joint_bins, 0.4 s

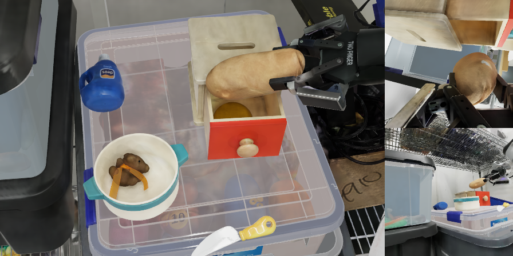R joints -31 43 -4 -55 67 79 -115, 716 -164 427, 29 87 -40, -96 23 -18, 45. Camera 147 4 1030, 62 -5 -79, -8 -100 0

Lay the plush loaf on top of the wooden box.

127 134 130 136 136 130 146 17
